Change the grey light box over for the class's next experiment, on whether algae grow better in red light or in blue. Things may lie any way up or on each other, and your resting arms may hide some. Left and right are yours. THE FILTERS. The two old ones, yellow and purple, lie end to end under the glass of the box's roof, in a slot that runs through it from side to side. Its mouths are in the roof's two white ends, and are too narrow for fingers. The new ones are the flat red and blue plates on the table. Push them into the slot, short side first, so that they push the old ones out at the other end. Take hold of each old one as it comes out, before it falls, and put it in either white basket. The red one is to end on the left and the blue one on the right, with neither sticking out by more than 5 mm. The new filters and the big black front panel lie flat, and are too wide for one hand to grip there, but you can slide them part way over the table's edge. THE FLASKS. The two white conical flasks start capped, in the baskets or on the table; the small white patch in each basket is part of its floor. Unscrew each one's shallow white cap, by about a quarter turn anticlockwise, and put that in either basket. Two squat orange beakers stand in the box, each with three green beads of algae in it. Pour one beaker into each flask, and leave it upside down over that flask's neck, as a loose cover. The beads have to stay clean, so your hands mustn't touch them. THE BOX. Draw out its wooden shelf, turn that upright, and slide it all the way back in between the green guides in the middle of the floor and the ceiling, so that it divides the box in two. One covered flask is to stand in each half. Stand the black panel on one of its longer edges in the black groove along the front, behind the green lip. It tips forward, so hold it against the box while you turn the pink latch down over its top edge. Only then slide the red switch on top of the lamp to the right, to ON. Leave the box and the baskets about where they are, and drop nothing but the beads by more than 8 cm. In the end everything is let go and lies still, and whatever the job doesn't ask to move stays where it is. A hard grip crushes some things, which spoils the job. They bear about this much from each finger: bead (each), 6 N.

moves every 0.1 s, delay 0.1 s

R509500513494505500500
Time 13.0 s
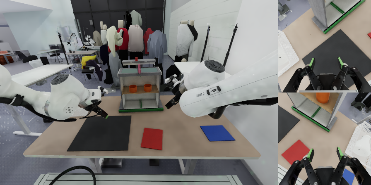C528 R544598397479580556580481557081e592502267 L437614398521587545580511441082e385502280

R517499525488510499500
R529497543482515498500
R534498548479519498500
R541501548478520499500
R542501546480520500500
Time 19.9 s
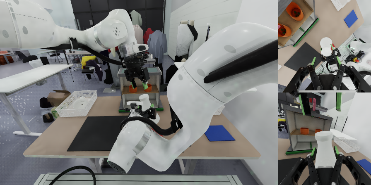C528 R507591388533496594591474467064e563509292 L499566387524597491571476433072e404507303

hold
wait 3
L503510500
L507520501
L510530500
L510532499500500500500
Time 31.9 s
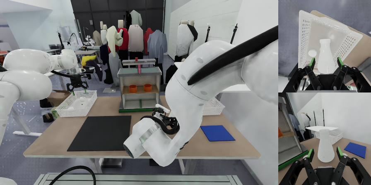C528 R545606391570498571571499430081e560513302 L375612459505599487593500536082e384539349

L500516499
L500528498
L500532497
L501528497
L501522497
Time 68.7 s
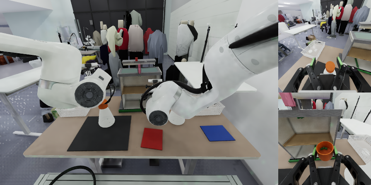C528 R524586418511522597599487491057e580503284 L435566396466534588593501536078e376505259

R555476477497511484490
R557481479501505487490
R558482483503499490490
R561487483502496494490
R559492480499497496490
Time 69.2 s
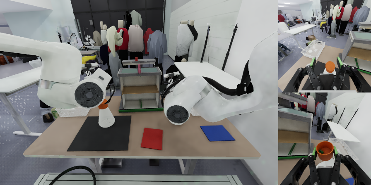C528 R555577408523518596593466484057e584503261 L435566396466534588593501536078e376505259

R551506481499501495490
R548519482500506493490
R529524489501507494490
R515516495503505496490
R504505500502502498490
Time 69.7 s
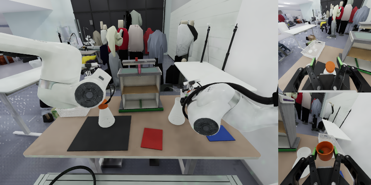C528 R575585401531517594588458478057e586504252 L435566396466534588593501536078e376505259

R502501500
R499496500
R500497500
R501498499
R501497500
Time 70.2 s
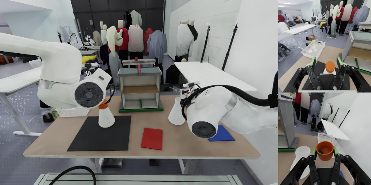C528 R575585401531516594588458478057e586504253 L435566396466534588593501536078e376505259

R500497500
R500499499
hold
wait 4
R497499501498500491490
R494497502495500482490
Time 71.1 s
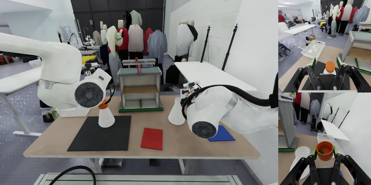C528 R575585400532515594585453479057e585504253 L435566396466534588593501536078e376505259

R490495503493502474490
R488495504492502468490
R487496504492502466490
R487496504491501467490
R489496504492501470490
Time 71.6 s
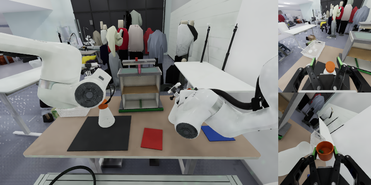C528 R569582402540508591544411489057e581503258 L435566396466534588593501536078e376505259

R490496504493501472490
R492498503494501476490
R492499503495501480490
R493498503496500482490
R495500502497500484490
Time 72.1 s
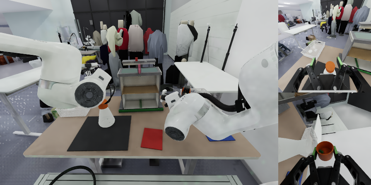C528 R564580403543500590501400500057e579503264 L435566396466534588593501536078e376505259

R496500503497500486490
R496499503497500486490
R495499502497500486490
R496499502497500487490
R496500502497500486490
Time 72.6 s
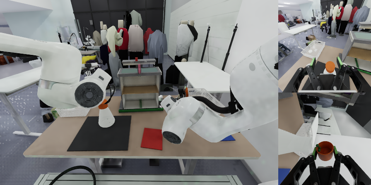C528 R562580403542495590475403507057e578502268 L435566396466534588593501536078e376505259

R496499503497500484490
R494500503496500482490
R494500503496500480490
R495500502495499477490
R496502502494499475490
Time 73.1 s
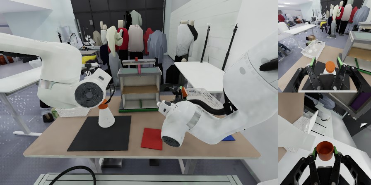C528 R560580404539488591438423516057e577502273 L435566396466534588593501536078e376505259

R498504501494500473490
R498505501494500471490
R499506501495500478490
R499503502497499486490
R498499501499499494490
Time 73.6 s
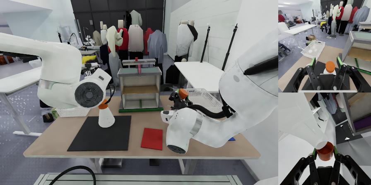C528 R560582404533483593414453522057e577502277 L435566396466534588593501536078e376505259

hold
hold
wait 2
R498502500500500497490
R497505500499500494490
R497509501498500491490
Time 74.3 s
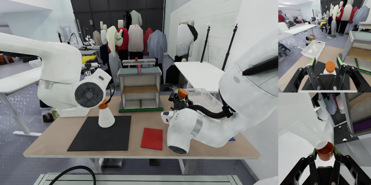C528 R559583404532482593412458522057e577503278 L435566396466534588593501536078e376505259

R497510502497500489490
R497509502497500488490
R496509501497500488490
R497509501498500489490
R498509501498500489490
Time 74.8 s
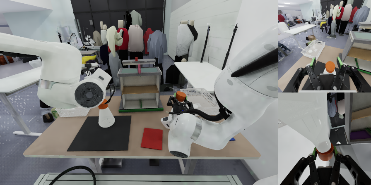C528 R557587404528481594405479524057e578503284 L435566396466534588593501536078e376505259

R498509501497500489490
R498509501497500489490
R499509501498500490490
R500511502498500492490
R500510502499500496490
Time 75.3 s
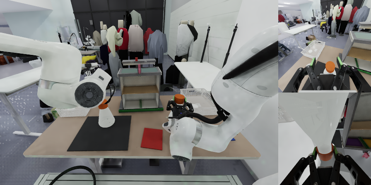C528 R557592405524480595403498524057e578504290 L435566396466534588593501536078e376505259

R500506501
R500503501
hold
hold
hold
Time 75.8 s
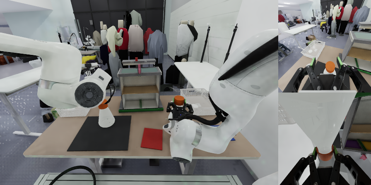C528 R557594405524480595403499524057e579505293 L435566396466534588593501536078e376505259

hold
R500500500500500500524 L500500500500500500460
R500500500500500500524 L500500500500500500460
R500500500500500500524 L500500500500500500460
R500500500500500500518 L500500500500500500463
R498502493500500500509 L500500500500500500472
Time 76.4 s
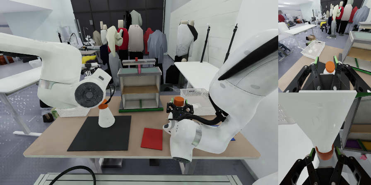C528 R557594405524480595403499524080e578505293 L435566396466534588593501536047e377505260

R496503486 L500500500500500500481
R494505472 L511505505500502508490
R492506463 L522511511500505516500
R495503464501500509500 L536519519500507524500
R498500472502500517500 L541521523500509528500
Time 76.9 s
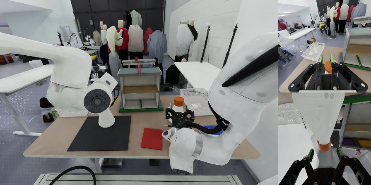C528 R553597392524481595403494523081e577504287 L443570399466528590593522528028e383504268

R503495487501500525500 L544519524500510529500
R505495496501500530500 L543519522500510530500
R507493501502500532500 L542519523500510530500
R506494500502500532500 L543521523500510530500
R506496499502500532500 L544521523500510529500
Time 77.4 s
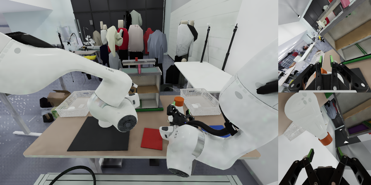C528 R555594389531492595421443522081e577503271 L465581411474511596570571511028e401505292

R505495499502500532500 L544520522500510529500
R503497498502501532500 L544520522500511530500
R503499498502501532500 L544520522500510530500
R501499498503501531500 L543520523500510529500
R501500498503501531500 L543520522500510528500
